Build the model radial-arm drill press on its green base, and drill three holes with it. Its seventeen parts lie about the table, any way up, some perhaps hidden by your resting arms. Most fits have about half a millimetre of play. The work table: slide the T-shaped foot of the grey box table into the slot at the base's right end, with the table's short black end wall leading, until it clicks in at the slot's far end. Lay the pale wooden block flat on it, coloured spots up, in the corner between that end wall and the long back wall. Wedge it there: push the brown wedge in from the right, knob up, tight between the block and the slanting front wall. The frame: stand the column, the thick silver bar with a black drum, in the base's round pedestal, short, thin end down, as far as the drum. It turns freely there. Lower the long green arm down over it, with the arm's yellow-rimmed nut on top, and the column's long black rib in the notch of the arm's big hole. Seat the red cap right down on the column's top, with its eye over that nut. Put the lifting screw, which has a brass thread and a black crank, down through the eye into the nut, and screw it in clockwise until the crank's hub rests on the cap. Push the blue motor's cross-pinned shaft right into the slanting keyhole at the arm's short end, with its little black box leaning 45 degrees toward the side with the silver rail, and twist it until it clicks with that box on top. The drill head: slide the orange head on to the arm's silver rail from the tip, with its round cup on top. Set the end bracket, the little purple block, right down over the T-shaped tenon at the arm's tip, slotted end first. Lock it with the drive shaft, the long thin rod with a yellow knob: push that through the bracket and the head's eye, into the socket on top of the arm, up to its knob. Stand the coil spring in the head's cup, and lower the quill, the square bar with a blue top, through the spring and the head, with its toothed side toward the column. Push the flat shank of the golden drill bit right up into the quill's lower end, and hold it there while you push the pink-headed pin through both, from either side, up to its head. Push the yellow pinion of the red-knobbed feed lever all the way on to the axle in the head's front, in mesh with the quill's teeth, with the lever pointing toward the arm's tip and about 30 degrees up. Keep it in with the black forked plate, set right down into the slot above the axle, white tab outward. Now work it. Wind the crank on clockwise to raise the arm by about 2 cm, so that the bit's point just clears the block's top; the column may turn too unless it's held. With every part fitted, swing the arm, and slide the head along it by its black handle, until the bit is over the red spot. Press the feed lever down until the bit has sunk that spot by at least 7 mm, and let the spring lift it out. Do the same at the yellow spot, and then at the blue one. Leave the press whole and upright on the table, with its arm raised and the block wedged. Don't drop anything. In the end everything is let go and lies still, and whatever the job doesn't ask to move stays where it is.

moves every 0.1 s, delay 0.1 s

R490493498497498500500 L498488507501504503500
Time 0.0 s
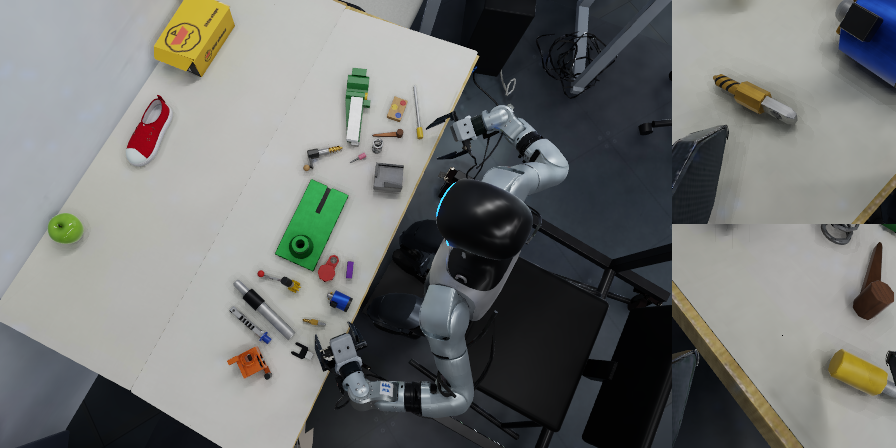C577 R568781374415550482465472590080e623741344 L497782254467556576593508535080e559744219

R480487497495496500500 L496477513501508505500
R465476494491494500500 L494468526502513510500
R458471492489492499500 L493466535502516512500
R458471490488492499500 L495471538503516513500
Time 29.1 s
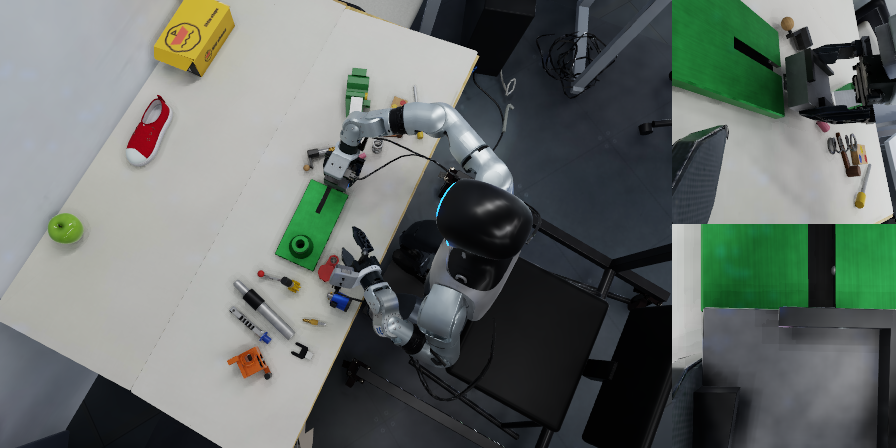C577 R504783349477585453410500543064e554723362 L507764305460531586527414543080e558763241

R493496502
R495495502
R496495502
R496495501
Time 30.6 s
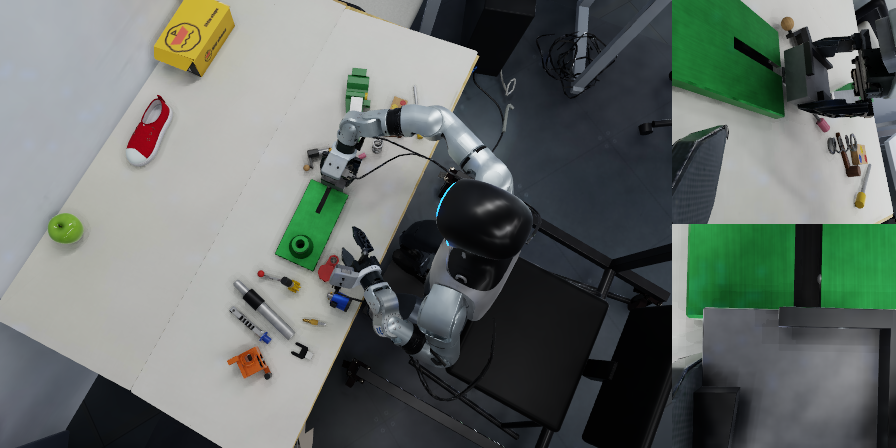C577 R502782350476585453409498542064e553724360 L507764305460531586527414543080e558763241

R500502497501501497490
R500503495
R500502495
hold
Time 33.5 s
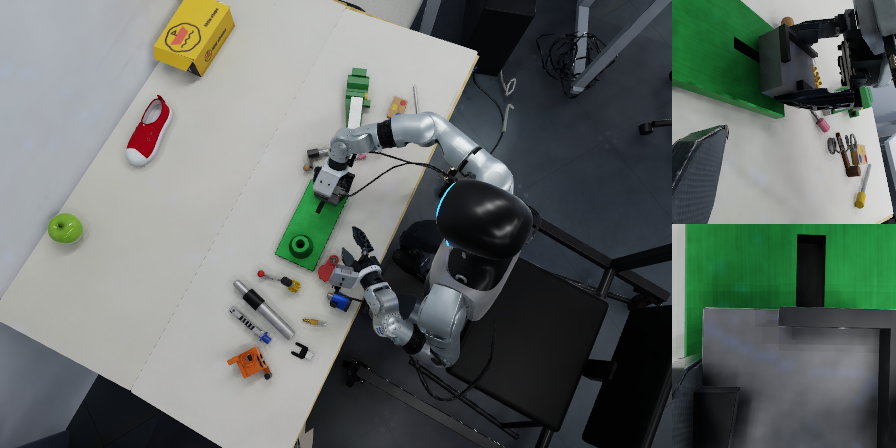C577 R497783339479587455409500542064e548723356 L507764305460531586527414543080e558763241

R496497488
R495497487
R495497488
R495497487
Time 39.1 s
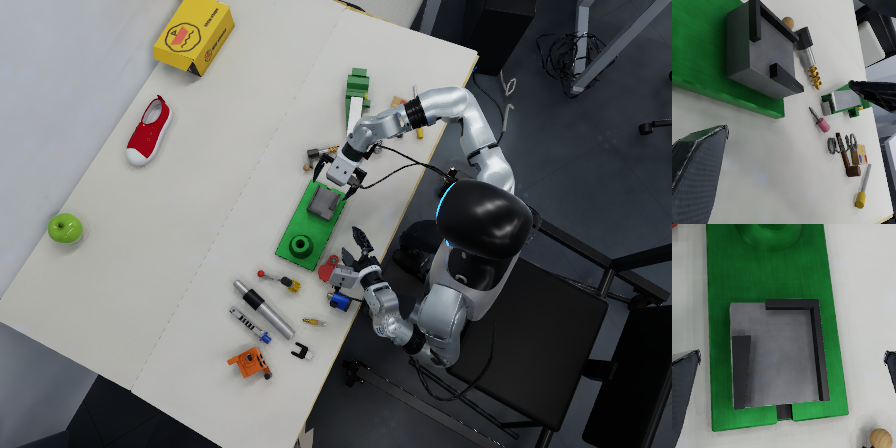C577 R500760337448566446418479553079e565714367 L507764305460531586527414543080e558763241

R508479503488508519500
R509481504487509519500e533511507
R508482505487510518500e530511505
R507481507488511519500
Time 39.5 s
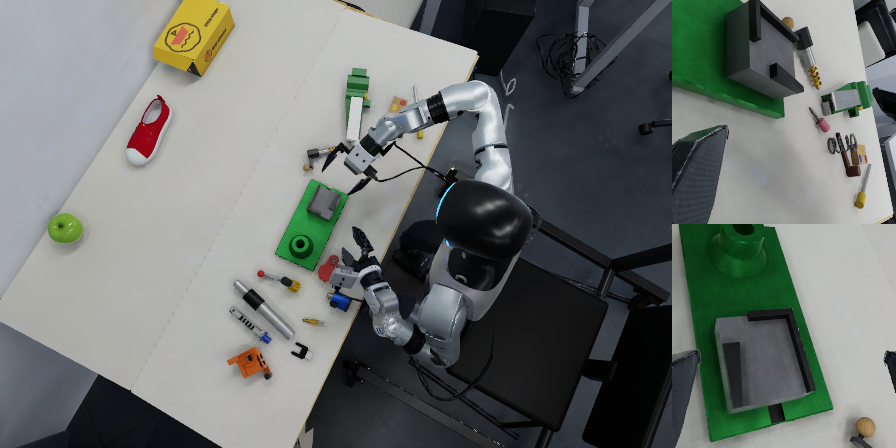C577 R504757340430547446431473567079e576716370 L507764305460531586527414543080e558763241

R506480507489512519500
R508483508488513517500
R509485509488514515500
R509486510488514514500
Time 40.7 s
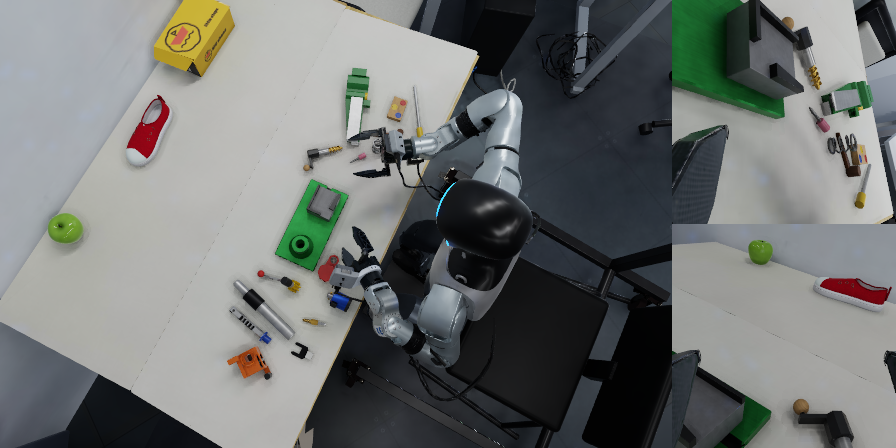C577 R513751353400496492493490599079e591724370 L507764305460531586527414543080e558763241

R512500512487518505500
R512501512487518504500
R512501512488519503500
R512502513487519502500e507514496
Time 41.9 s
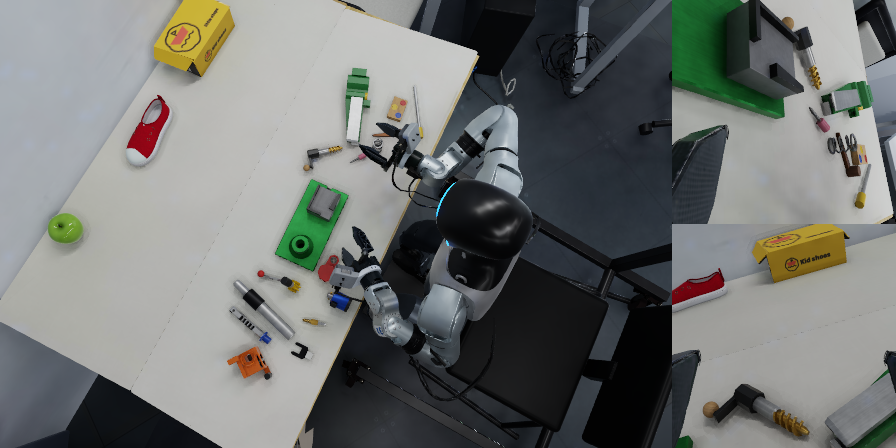C577 R523754368422505563561531573079e592736367 L507764305460531586527414543080e558763241

R513510514487519495500
R513510514487519495500e501513495
R513510514487519494500e501513494
R513510514488519494500
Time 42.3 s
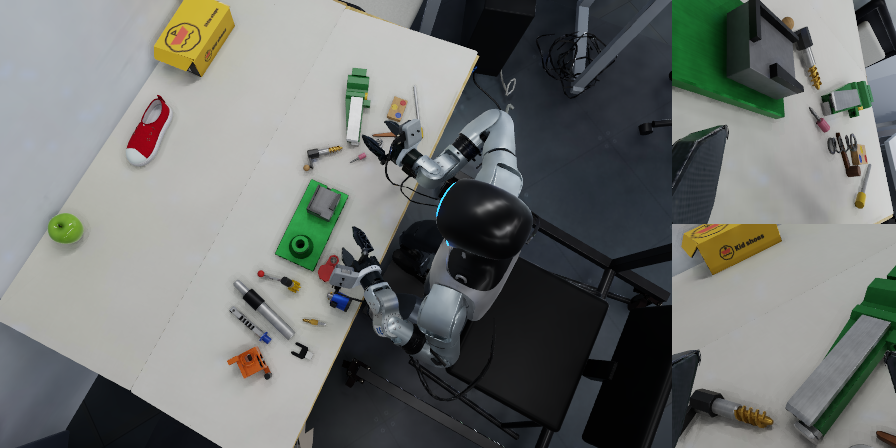C577 R526758372437518576576536554079e591740365 L507764305460531586527414543080e558763241

R512508515489518493500
R512511515488518493500
R513511516488518492500
R512506519490518492500
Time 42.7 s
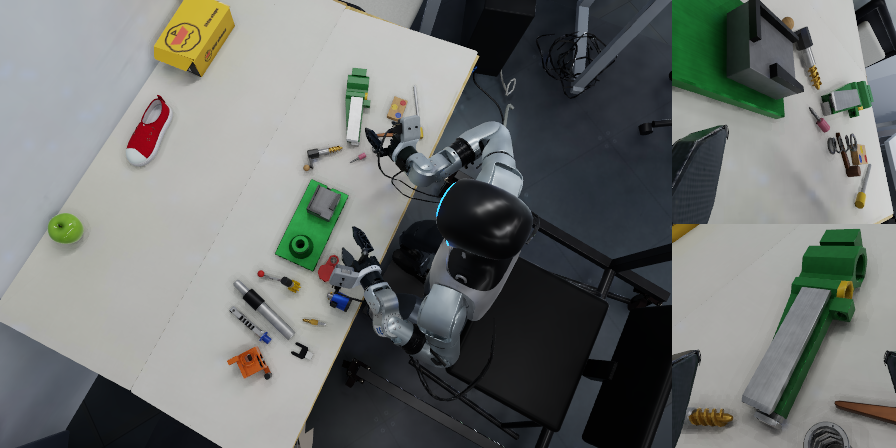C577 R529762376457536583588537530079e590750358 L507764305460531586527414543080e558763241

R514504522492518491500
R516506523492518490500
R519508524493518488500
R519509523493518487500e455510461
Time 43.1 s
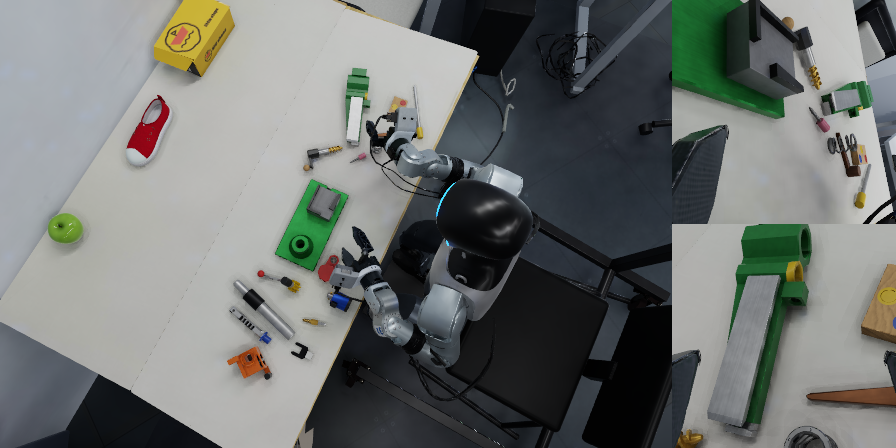C577 R531765383481553583595532502079e580763340 L507764305460531586527414543080e558763241

R519512521492517486500e457500473
R519515520491516485500
R519517519491515485500
R516517516491514487500
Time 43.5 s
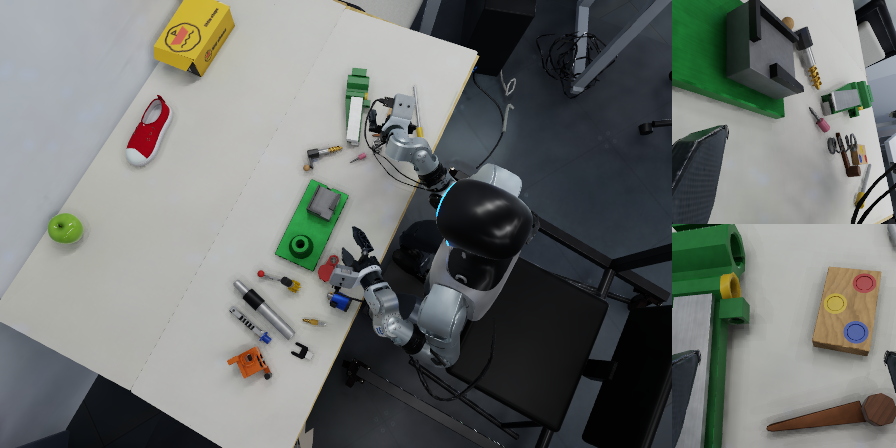C577 R536769390502563578597519482079e568763334 L507764305460531586527414543080e558763241

R512514511493510490500
R509510509496507492500
R506507507498505494500
R504504507499504495500e488494498
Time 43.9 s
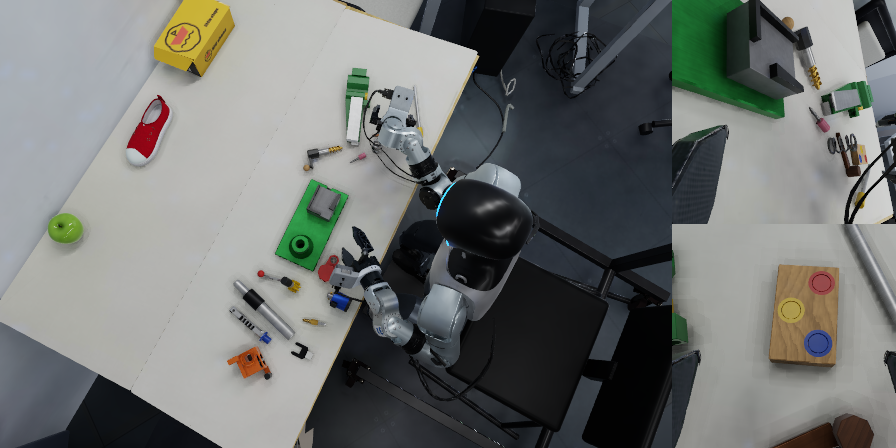C577 R539775394517569570595507469079e562760335 L507764305460531586527414543080e558763241

R502502506499503497500e486493496
R503502505500503496500
R504501507500503496500
R501501506500502496500
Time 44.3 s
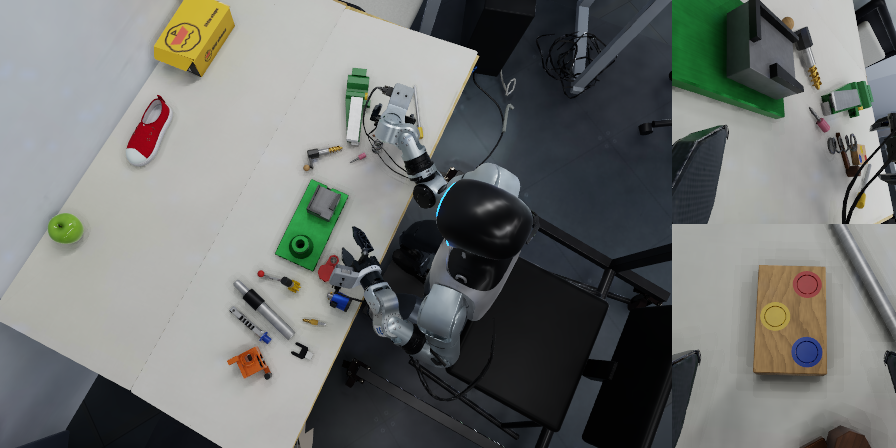C577 R541778395524571566593502464079e559758335 L507764305460531586527414543080e558763241

R499498506501501497500
R498496503502500498500e492496496
R497493502504499500500e493497494
R499493502504499499500
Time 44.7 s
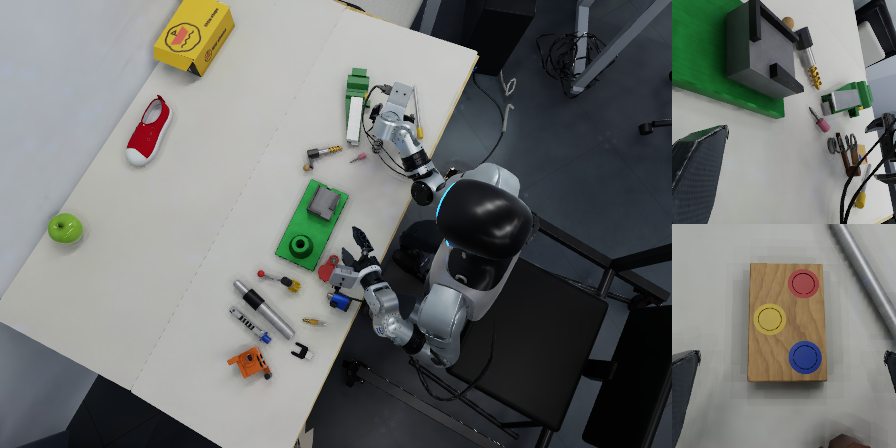C577 R541780396526573563592500462079e557757335 L507764305460531586527414543080e558763241

R500491504505499499500
R497492502504498499500
R497493501503498500500
R498495500
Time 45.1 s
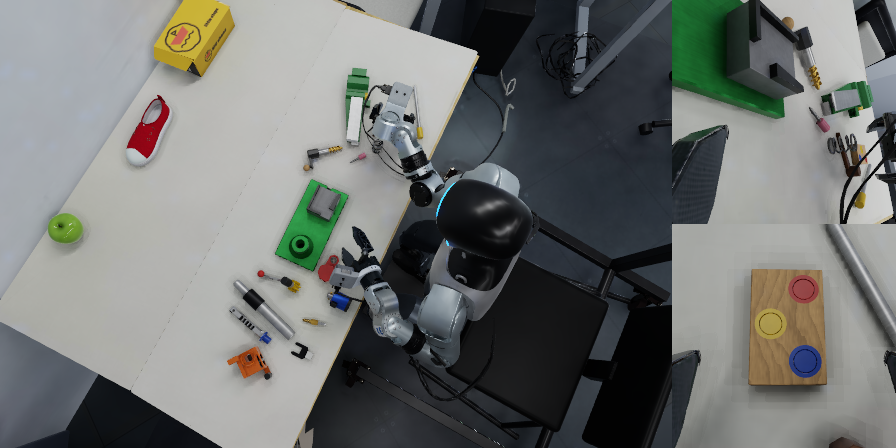C577 R541778396526571566593500462079e557757335 L507764305460531586527414543080e558763241

R499498500
hold
hold
hold
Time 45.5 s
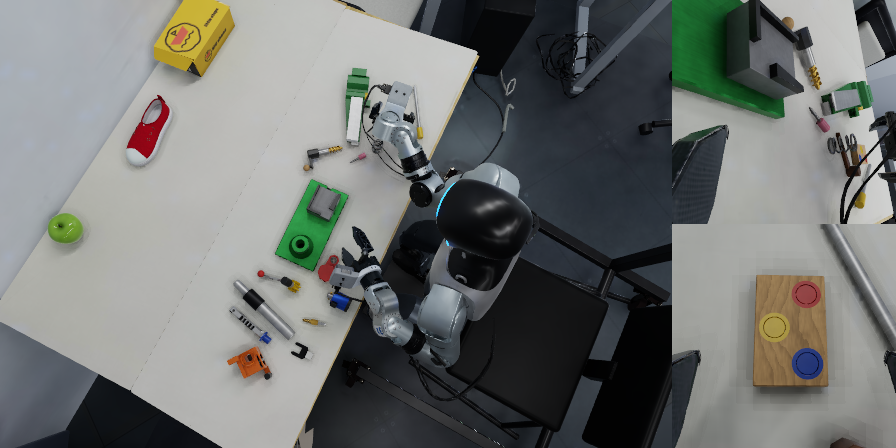C577 R541778397526570566593501463079e556757335 L507764305460531586527414543080e558763241

R500503502495500502479
R501505503491500503479
R501508504487499505487
R501507502490499503500
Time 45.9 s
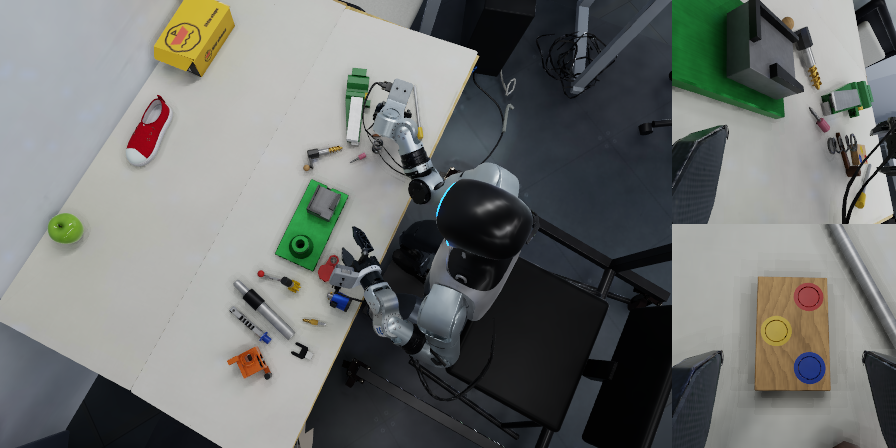C577 R541778398524576560593500463058e555755337 L507764305460531586527414543080e558763241

R501507502489499504500e488488506
R500507502488499504500e486485507
R504509504486500504500
R505509502490500502500
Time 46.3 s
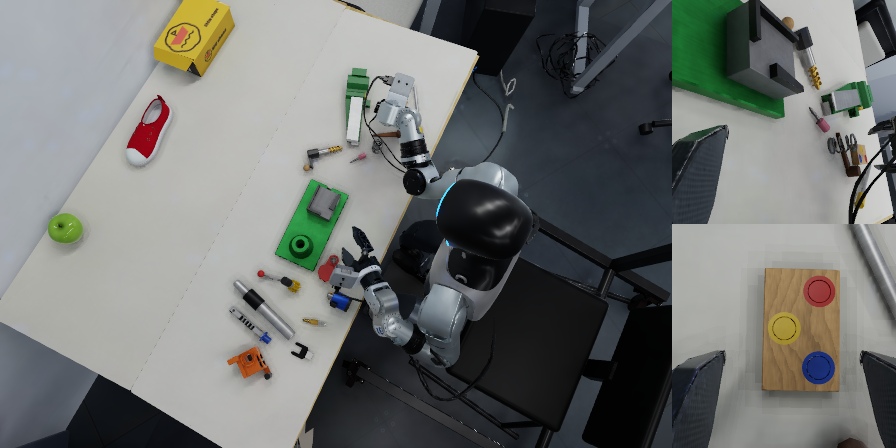C577 R541780399520584551593500464058e552752340 L507764305460531586527414543080e558763241

R502508502495500502500
R498507501
R498507504e497496500
R499506505e496496500
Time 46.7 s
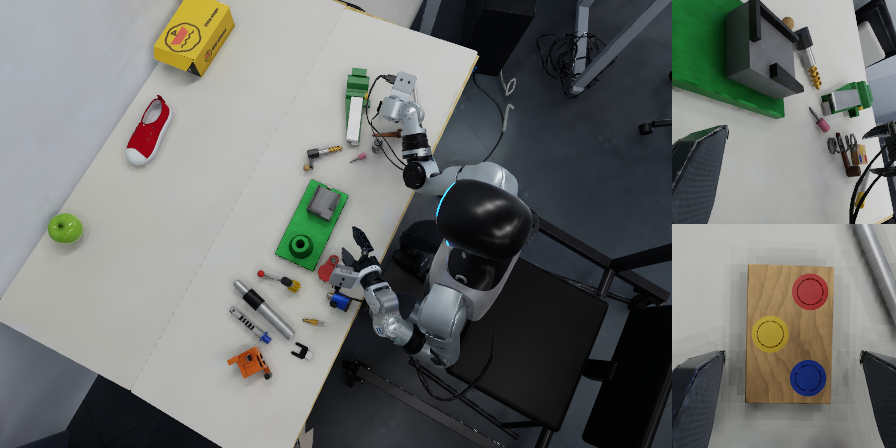C577 R542782400518586548593501464058e552750342 L507764305460531586527414543080e558763241

R502506504
R501507504
R500506505
R501506505
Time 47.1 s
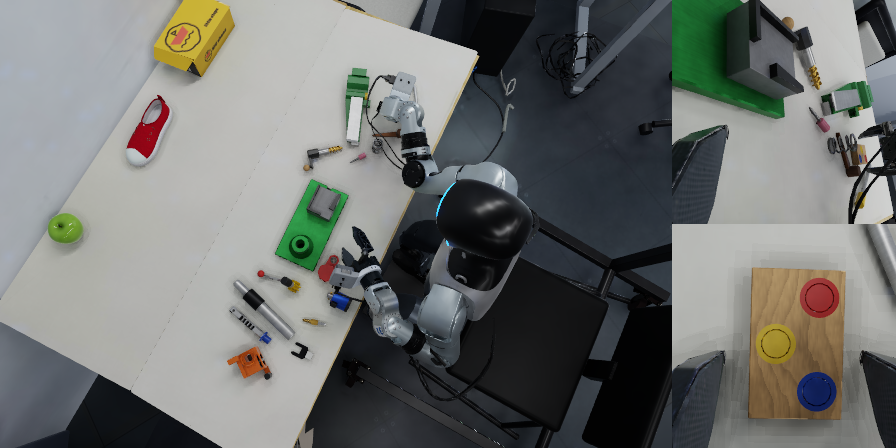C577 R542785401518586547593500464058e552750342 L507764305460531586527414543080e558763241

R500503503
R500500502
R499499502
R499499502
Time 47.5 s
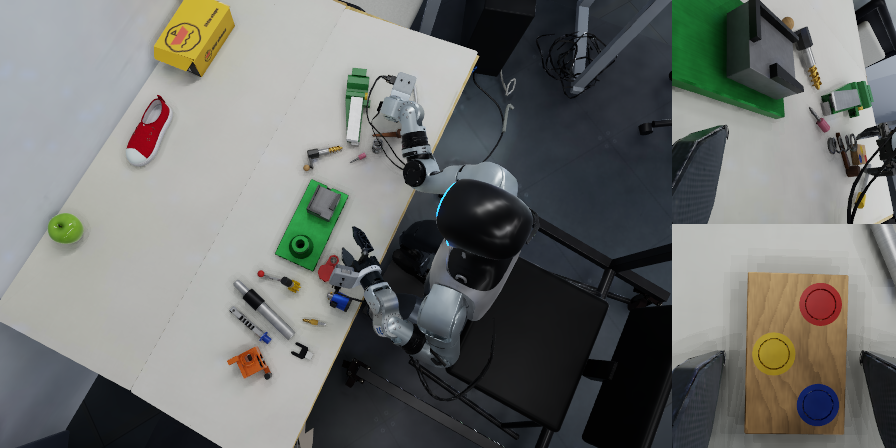C577 R543786401518586547593500464058e552750343 L507764305460531586527414543080e558763241

hold
R499499501
hold
hold
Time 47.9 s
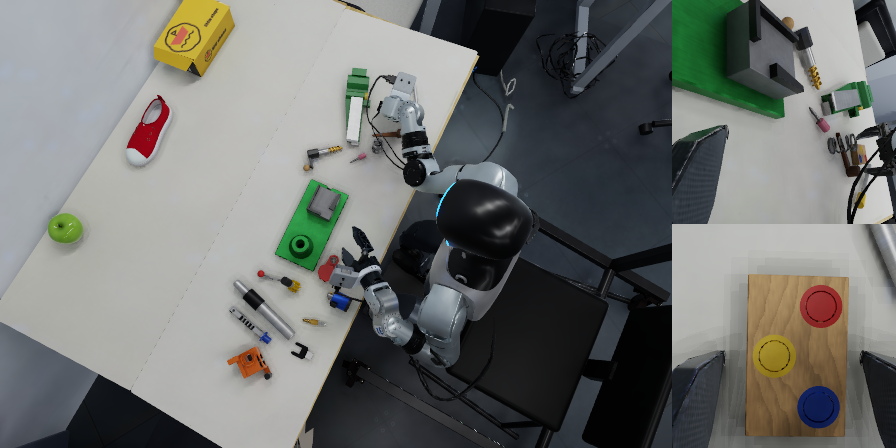C577 R543786402518586547593500464058e552750343 L507764305460531586527414543080e558763241

hold
hold
R500500500500500500460
R500500500500500500460
R500500500500500500460
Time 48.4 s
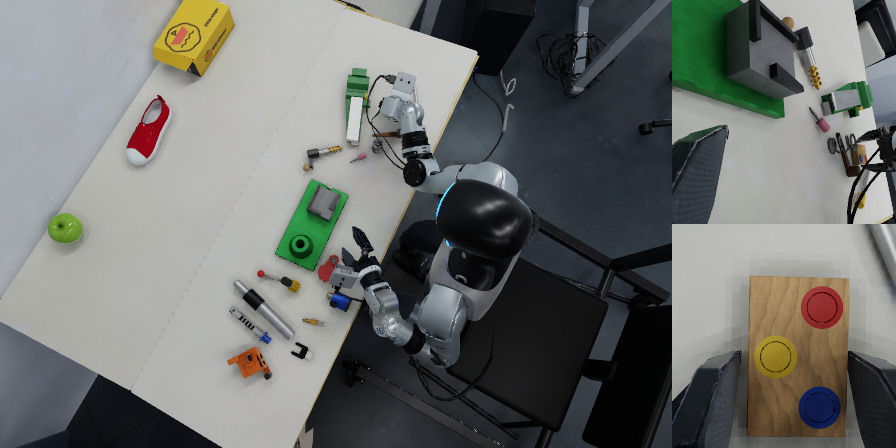C577 R543786402518586548593500464039e552750343 L507764305460531586527414543080e558763241

R500500500500500500461
R500500500500500500461
R500499500500500500461
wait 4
R499487500501499500490
R499475500502498501490
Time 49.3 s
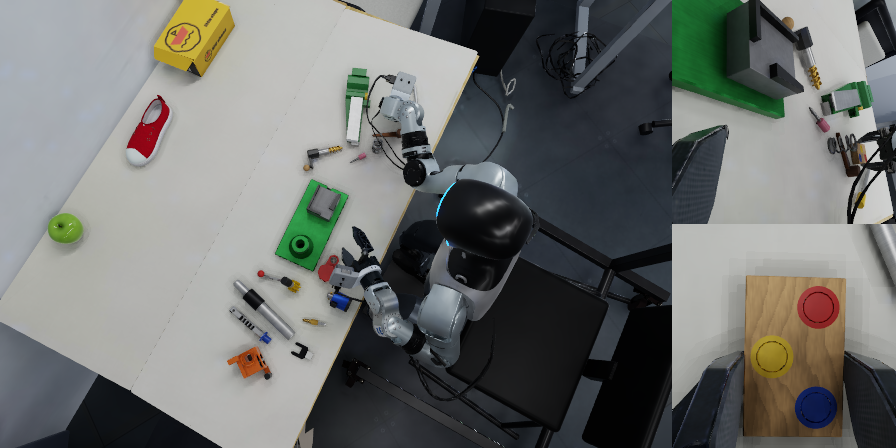C577 R542785402518586548593500464040e552750342 L507764305460531586527414543080e558763241

R497468498507494505490
R495470495511489508490
R493475493514486509490
R491477494516485510490
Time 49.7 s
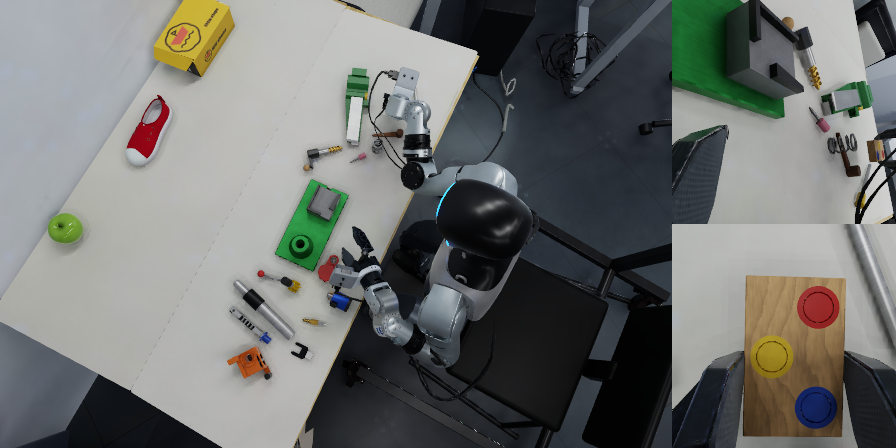C577 R542775400508581558596510473040e552751340 L507764305460531586527414543080e558763241

R489481492516484510490
R487482491516483511490
R486483490516482510490
R485484489516482510490
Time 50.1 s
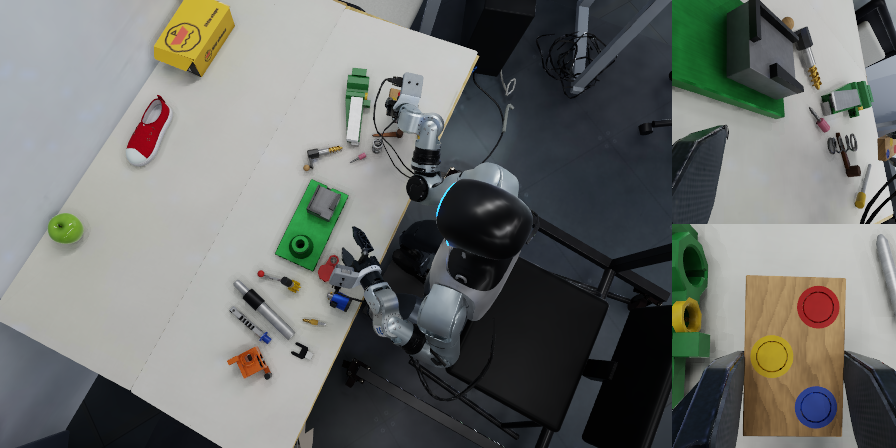C577 R540770398488569572597523494040e557757335 L507764305460531586527414543080e558763241

R485485488515482509490
R484486488515482510490
R485486488515482510490
R485487487514481509490
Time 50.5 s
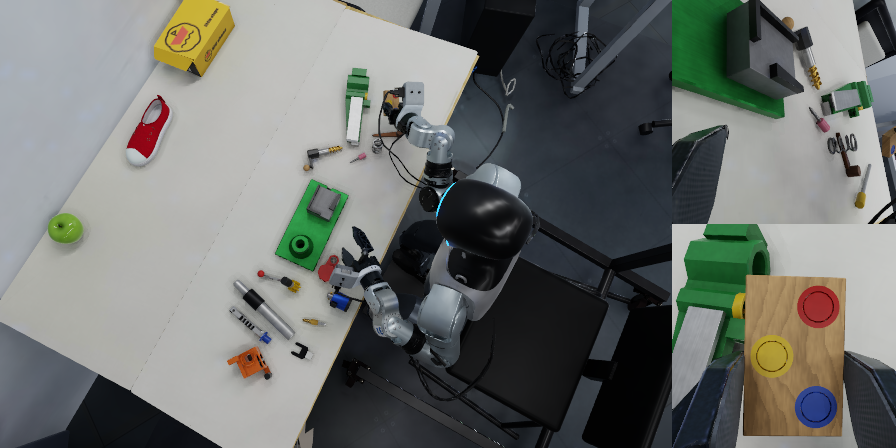C577 R537767394467554578594530519040e567763332 L507764305460531586527414543080e558763241

R485486487514481508490e542512499
R486487486514481508490e544509500
R486489485513481508490
R486489485512481508490
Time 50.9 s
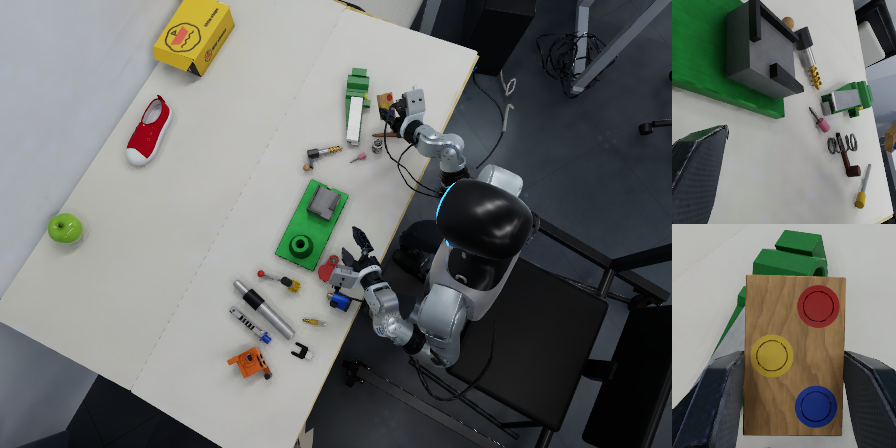C577 R533764389445538575584531545040e581766331 L507764305460531586527414543080e558763241

R489489488513482506490
R491491489513483505490
R492492489513483504490
R493494489513483503490
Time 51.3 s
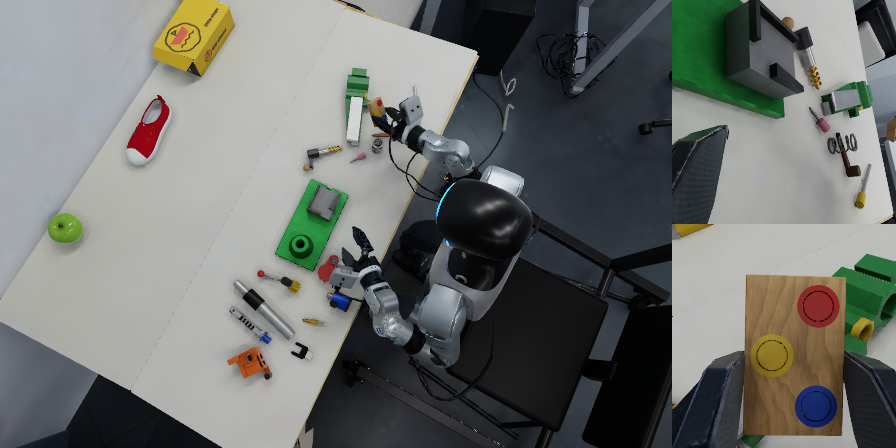C577 R528761383426524563567527569040e592766332 L507764305460531586527414543080e558763241

R494494489513482502490
R494495490513483501490
R495496490512483500490
R495497490512483499490e517491514
